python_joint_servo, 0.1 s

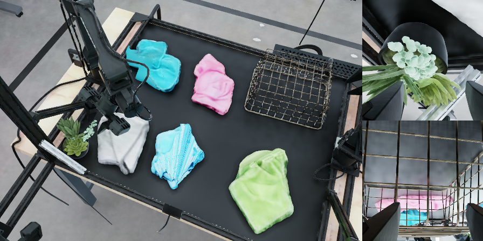R joints -106 98 63 -85 -40 50, 217 -407 131, -18 72 -67, -97 -23 2, 45. L joints -37 89 54 -53 39 -109, -244 317 110, -53 36 -77, -36 -91 -18, 43. Camera -595 -131 991, 47 20 -86, 39 -92 0
right.servo_j([-1.854, 1.709, 1.103, -1.477, -0.696, 0.867])
right.gripper.move(0.045)
left.servo_j([-0.638, 1.561, 0.951, -0.928, 0.682, -1.910])
left.gripper.move(0.043)

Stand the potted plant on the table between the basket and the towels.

right.gripper.move(0.046)
left.servo_j([-0.702, 1.572, 0.884, -0.804, 0.679, -1.985])
left.gripper.move(0.044)
